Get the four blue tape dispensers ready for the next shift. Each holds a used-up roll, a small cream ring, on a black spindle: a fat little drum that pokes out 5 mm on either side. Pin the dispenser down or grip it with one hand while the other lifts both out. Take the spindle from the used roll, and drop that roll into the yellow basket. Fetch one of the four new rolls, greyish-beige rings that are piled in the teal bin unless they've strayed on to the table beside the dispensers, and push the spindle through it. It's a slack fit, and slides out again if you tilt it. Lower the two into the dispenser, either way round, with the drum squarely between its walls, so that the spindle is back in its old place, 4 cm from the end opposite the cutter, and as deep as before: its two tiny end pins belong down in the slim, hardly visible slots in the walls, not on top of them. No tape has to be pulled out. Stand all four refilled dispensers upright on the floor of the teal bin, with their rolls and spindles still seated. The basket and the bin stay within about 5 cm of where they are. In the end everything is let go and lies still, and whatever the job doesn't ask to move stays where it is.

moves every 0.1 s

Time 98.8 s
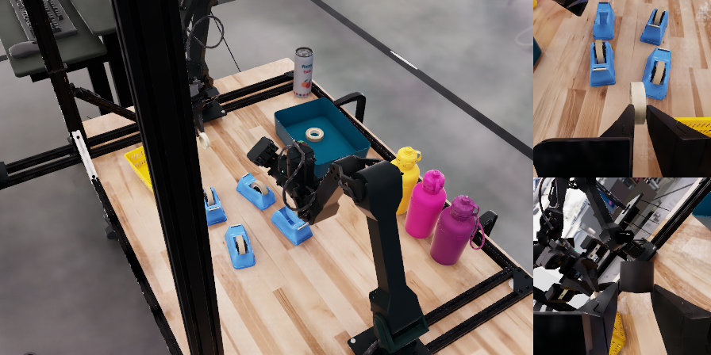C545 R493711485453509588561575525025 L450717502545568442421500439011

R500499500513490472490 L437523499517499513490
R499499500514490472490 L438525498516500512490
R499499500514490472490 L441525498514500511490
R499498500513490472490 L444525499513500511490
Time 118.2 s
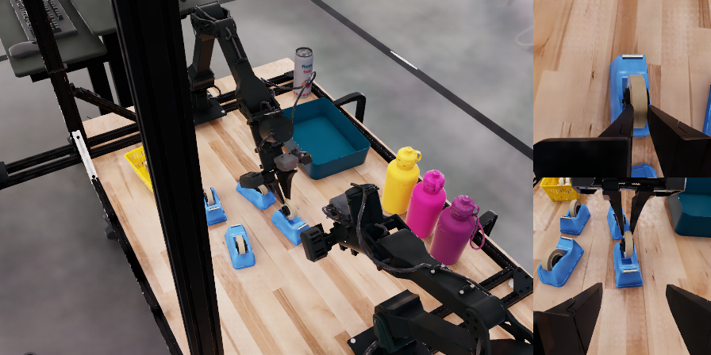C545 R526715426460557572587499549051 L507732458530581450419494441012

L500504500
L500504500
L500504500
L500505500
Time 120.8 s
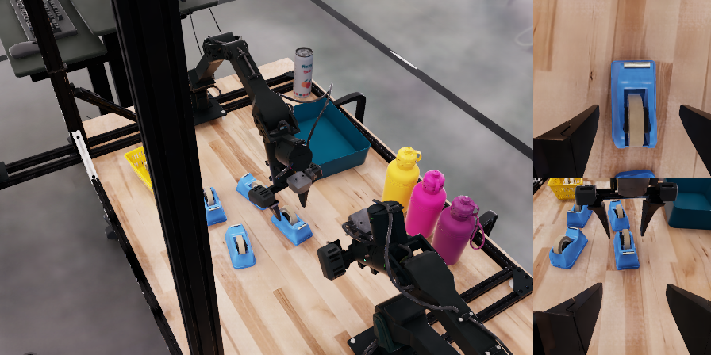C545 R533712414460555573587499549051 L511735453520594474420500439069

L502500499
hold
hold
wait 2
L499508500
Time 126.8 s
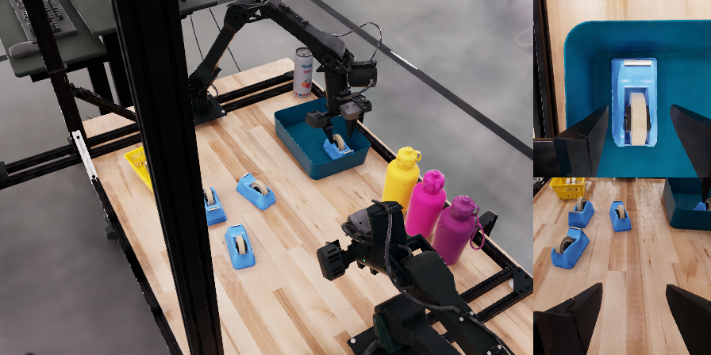C545 R533712414459555573587499549051 L547732520515595473410501455053

L482454488502497501517
L464468476505494504517
L452488466506491506511
L449498464507491506500
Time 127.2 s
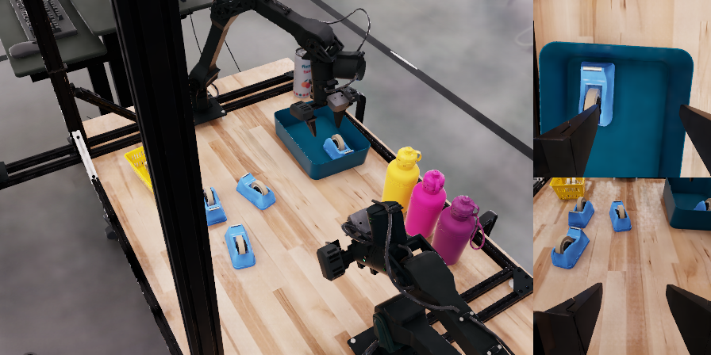C545 R533712414459555573587499549051 L535721512512597479413500450069

L447504463507491506500
L446504463507491505500
L446504463506492505500
L447503463505492505500
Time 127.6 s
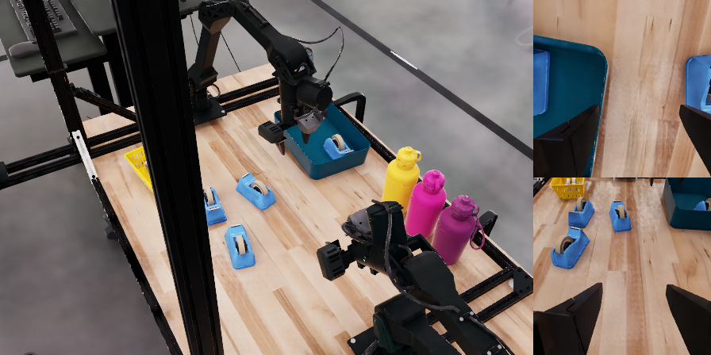C545 R533712414459555573587499549051 L510722495507599491421500439069

L447504463506493505500
L447504462505493505500
L458516470504495504500
L469528477503496502500
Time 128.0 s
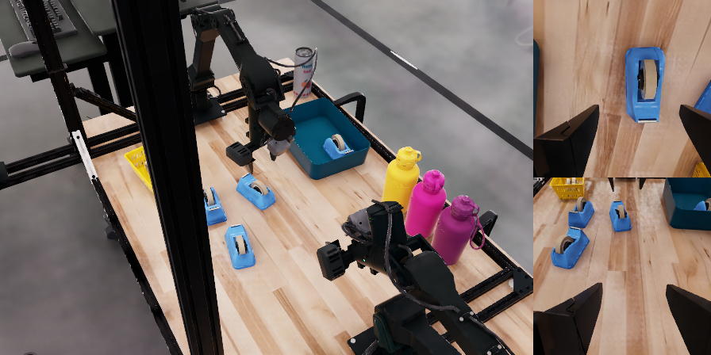C545 R533712414459555573587499549051 L491727482502600498426501433069

L485530488
L495527495
L502514500
L500505500
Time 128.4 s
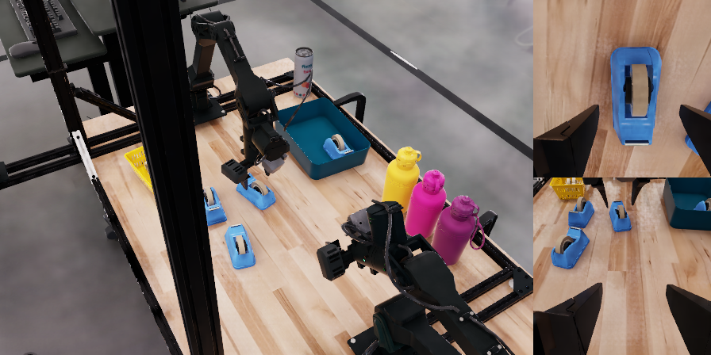C545 R533712414459555573587499549051 L489736480502600499427501432069

hold
hold
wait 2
L500508500
L500517500
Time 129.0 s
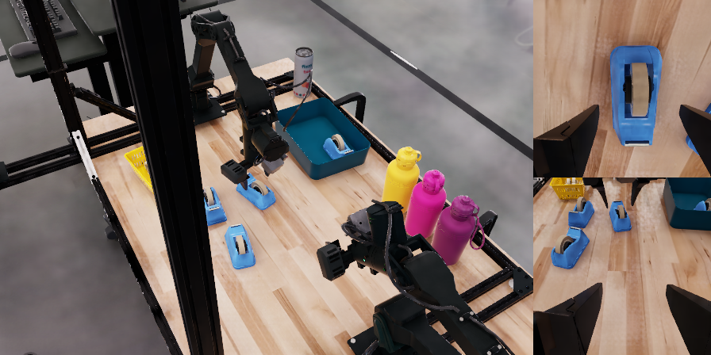C545 R533712414459555573587499549051 L489736480502600499427501432069

L500521501
L500520500
L500511500500500501465
L500504500500500501465
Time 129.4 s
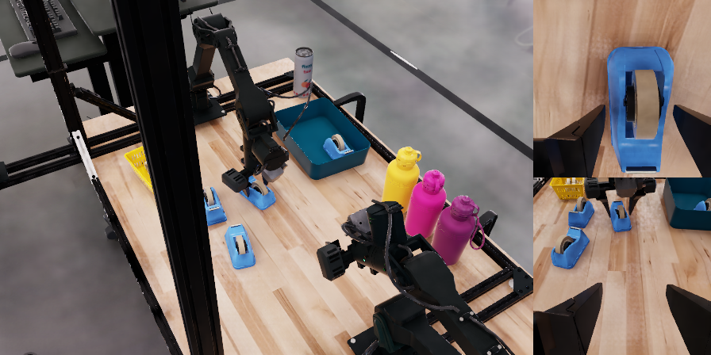C545 R533712414459555573587499549051 L489743480502600499427501432051

L500500500500500500476
L500500500500500500491
L500500500500500500491
L500500500500500500491
L499489500
L499477501
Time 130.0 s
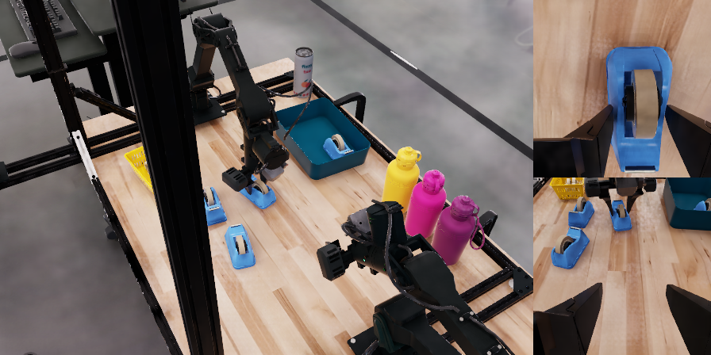C545 R533712414459555573587499549051 L489741480501600499427500432044

L502460502
L505449504
L521454516500505499490
L536466528501509499490
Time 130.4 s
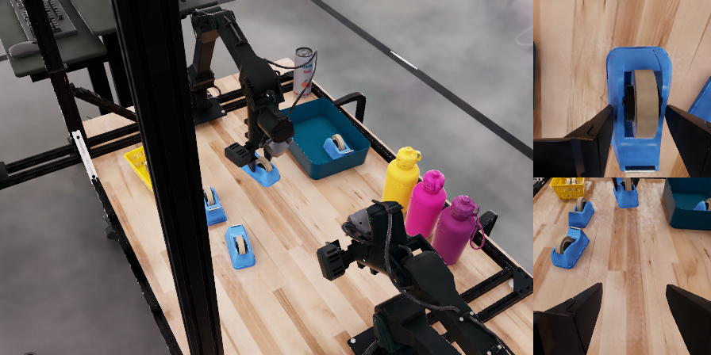C545 R533712414459555573587499549051 L494724484501600500424501435044

L549480537501511499490
L552488540500512499490
L553492540500512499490
L552493539500513499490
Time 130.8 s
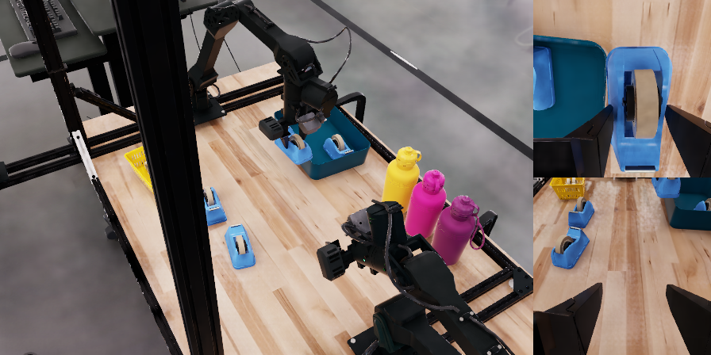C545 R533712414459555573587499549051 L516719500502600499415501448044

L547497535501510499490
L541501531501508500490
L531513522500504500490
L523523517
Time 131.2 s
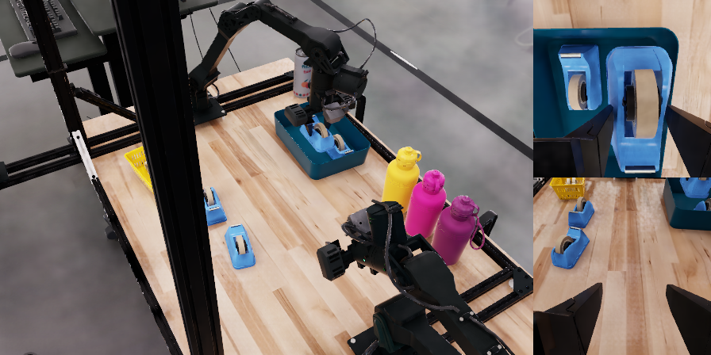C545 R533712414459555573587499549051 L530722511501600500410501456044

L512535508
L504541502
L500540498
L501535499
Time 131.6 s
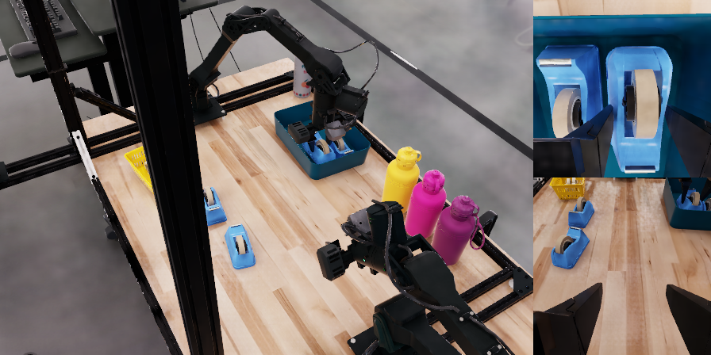C545 R533712414459555573587499549051 L532738512501600500410501456044

L501524500
L501515500
L501506499
hold
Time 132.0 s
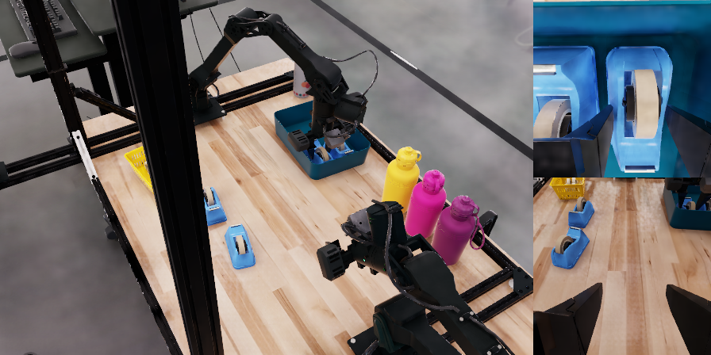C545 R533712414459555573587499549051 L532743512501600500410501456044

hold
hold
hold
L500500500500500500514
L500501501500500500509
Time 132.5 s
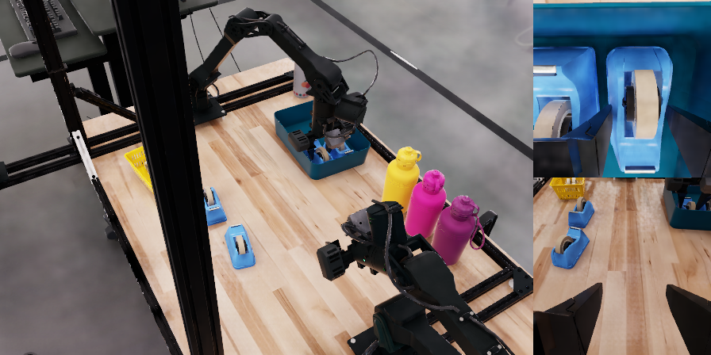C545 R533712414459555573587499549051 L532743512501600500410501456049

L500501500500500500506
hold
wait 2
L500488500
L500477500
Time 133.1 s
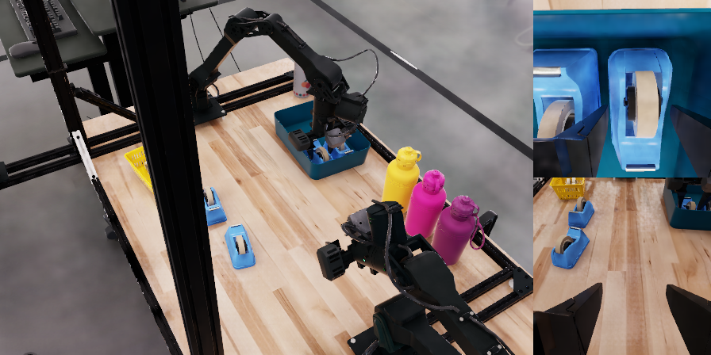C545 R533712414459555573587499549051 L532740512502600499410501456053

L499460501
L498448501
L481454489500501499517
L462467477500502500517
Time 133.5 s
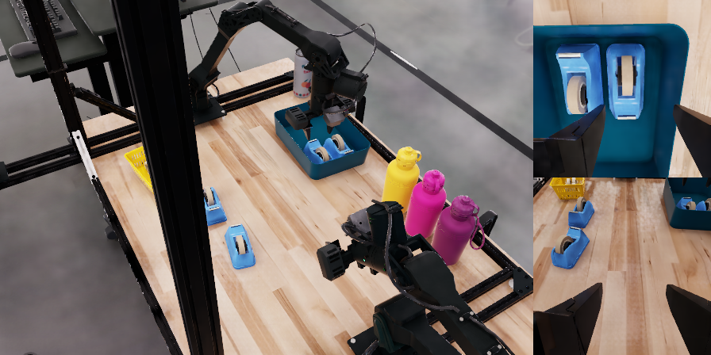C545 R533712414459555573587499549051 L530724512501600500410501456058

L449487467500502500511
L446499467500502501500
L444505466
L444503465499502500500
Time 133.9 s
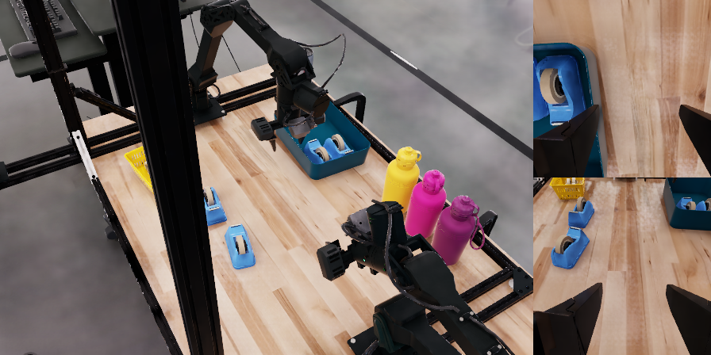C545 R533712414459555573587499549051 L506722496501600500409501460069

L443503465500502500500
L443503465500503501500
L444503465
L444504465500501501500
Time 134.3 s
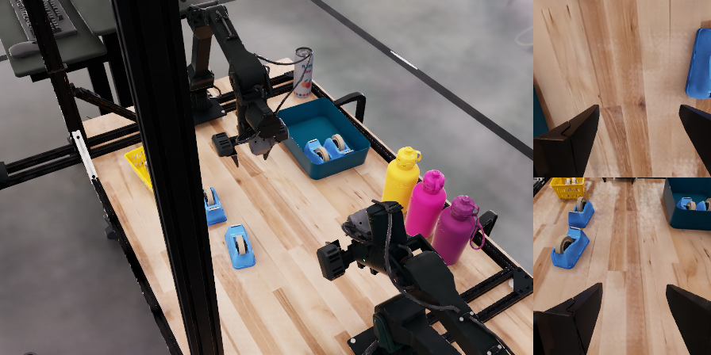C545 R533712414459555573587499549051 L483723482501600500407501462069

L444504465500502500500
L445503466
L456515473500501500500
L467527479
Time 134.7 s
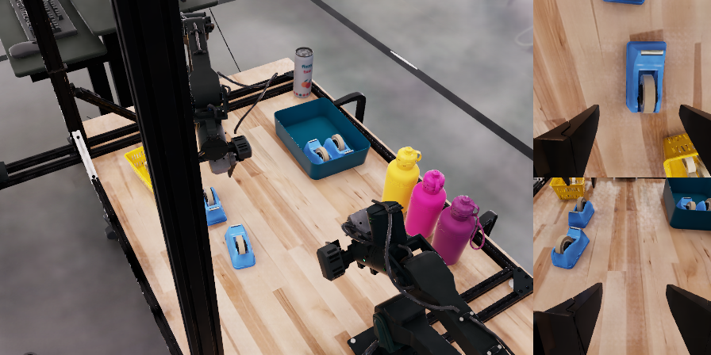C545 R533712414459555573587499549051 L463727470502600499407501464069

L484531489
L495527496
L501515500
L500505500
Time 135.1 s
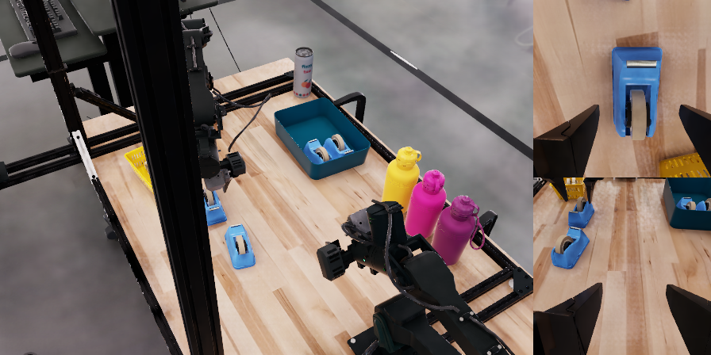C545 R533712414459555573587499549051 L461735468502600499407501464069

hold
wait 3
L500509501500501501500
L500517501
L500520500
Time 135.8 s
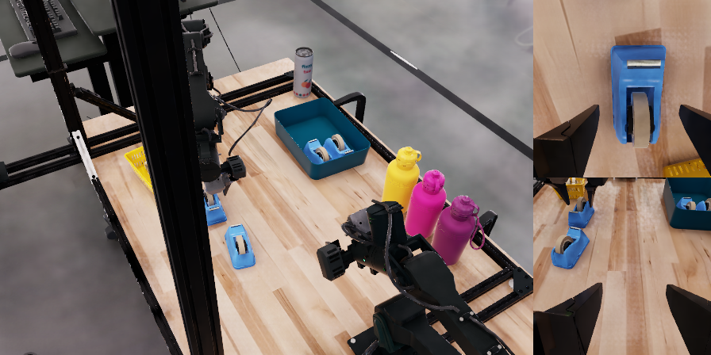C545 R533712414459555573587499549051 L461740469501600499406501465069

L500518499
L500510500499500500465
L500504500500500500465
L500501500500500500476
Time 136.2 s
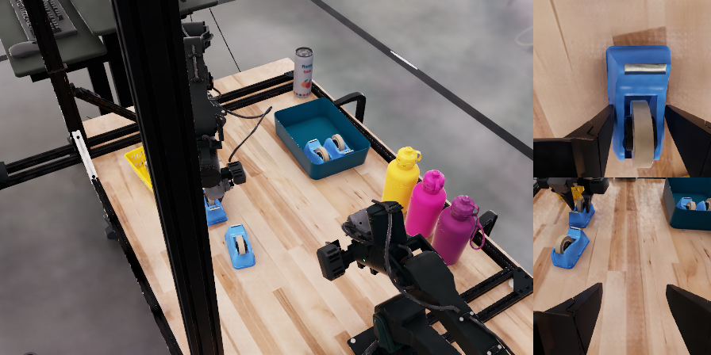C545 R533712414459555573587499549051 L460743469501600499406501465043

L500500500500500500491
L500500500500500500491
L500500500500500500491
L500489501
L500478501
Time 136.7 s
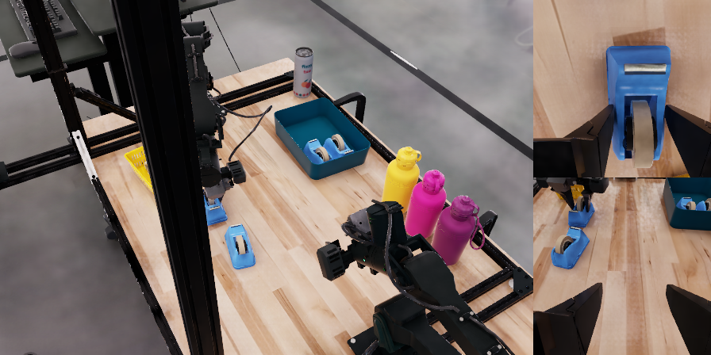C545 R533712414459555573587499549051 L460741469501600499406501465043

L501460502
L503450504
L517456518500499500490
L531468532500498500490
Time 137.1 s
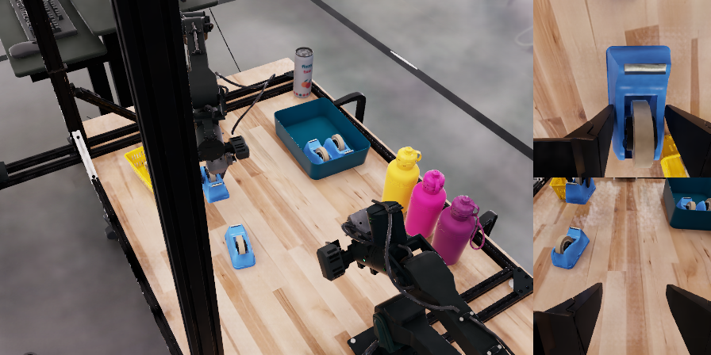C545 R533712414459555573587499549051 L465724473501600499407501464043

L542484543
L545493547500498499490
L546497549
L546497548500498499490
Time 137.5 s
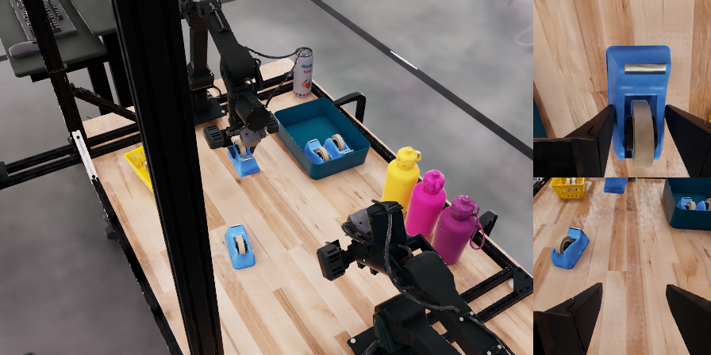C545 R533712414459555573587499549051 L483721492501600500408501462043

L547496548
L546497549500498499490
L547496549500498499490
L546496548500498500490
